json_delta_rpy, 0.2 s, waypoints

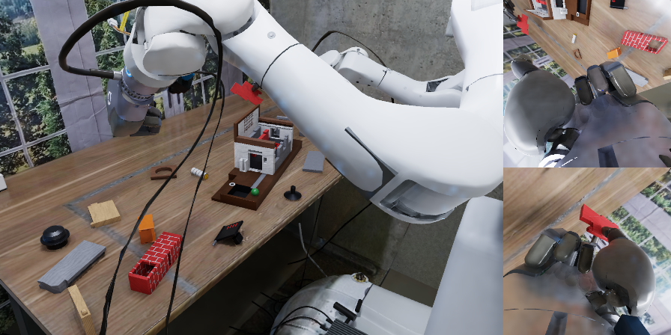R 677 -165 164, 51 63 -58, -59 75 30, 7, tips -62 -152 225, -62 -168 225, -38 -144 129, -10 -143 128, 2 -156 117. L 470 406 316, 12 -86 -50, 57 47 -67, 95, tips -80 111 222, -82 224 220, -30 148 125, -9 148 127, 6 160 114. Camera -58 863 550, 51 -71 -48, -81 -58 0

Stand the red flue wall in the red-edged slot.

{"right": {"position": {"x": -5.5, "y": -2.5, "z": 4.8}, "rotation": {"roll": 4.1, "pitch": -1.8, "yaw": -0.2}, "grip": 0.00, "thumb": {"thumb_x": -0.1, "thumb_y": 0.3, "thumb_z": 0.1}, "index": {"index_x": 0.0, "index_y": 0.1, "index_z": 0.0}}, "left": {"position": {"x": 5.7, "y": -28.1, "z": 1.6}, "rotation": {"roll": -2.3, "pitch": -1.7, "yaw": -1.9}, "grip": 0.99}}
